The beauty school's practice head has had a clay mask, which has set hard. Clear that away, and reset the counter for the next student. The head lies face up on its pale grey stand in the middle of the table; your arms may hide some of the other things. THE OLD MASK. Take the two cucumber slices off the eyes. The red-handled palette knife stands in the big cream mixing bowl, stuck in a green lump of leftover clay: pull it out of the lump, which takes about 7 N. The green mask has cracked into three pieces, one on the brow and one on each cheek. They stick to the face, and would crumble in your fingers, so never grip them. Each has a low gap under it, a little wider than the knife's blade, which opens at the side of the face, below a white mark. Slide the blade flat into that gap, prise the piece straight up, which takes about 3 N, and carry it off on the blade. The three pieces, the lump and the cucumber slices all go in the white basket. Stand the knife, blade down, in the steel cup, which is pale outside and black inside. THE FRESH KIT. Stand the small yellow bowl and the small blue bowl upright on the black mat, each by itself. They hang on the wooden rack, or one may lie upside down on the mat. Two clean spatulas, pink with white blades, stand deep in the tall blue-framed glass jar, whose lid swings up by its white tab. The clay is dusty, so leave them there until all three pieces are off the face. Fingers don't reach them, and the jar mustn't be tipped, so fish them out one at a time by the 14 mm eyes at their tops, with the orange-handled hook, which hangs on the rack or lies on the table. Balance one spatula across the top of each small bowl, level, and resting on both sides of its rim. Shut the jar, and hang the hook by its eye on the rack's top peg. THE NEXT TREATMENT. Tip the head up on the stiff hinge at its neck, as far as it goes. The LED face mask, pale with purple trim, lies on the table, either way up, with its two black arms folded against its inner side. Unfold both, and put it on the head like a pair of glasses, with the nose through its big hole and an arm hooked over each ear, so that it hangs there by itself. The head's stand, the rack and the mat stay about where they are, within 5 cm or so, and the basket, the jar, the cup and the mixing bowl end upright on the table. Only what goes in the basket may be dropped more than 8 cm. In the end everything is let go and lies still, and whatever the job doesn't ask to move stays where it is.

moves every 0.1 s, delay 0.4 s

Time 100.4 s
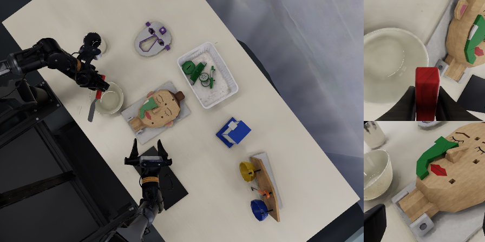C587 R476771243487547587593535495080 L439756292533592477586461467014

L510521515492478508490
L511520516492478508490
L511520516492478508490
L510520516491478508490
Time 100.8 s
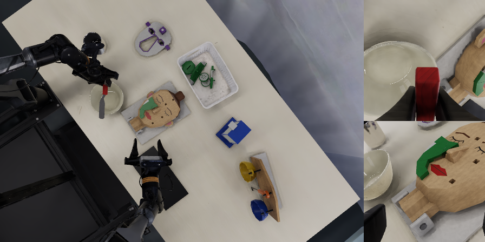C587 R476771243487547587593535495080 L440764296526593475595471492014

L510521516491478508490
L510521516491477509490
L510520515492478509490
L507513510494484506490
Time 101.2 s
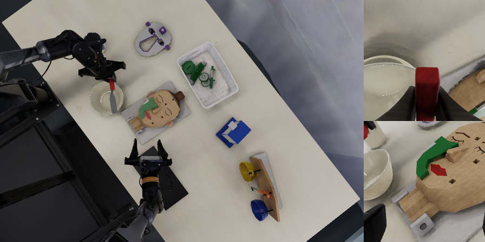C587 R476771243487547587593535495080 L443771301523594474597481514014

L506512508495486504490
L506511507495487504490
L507512507495487504490
L506509506496490503490
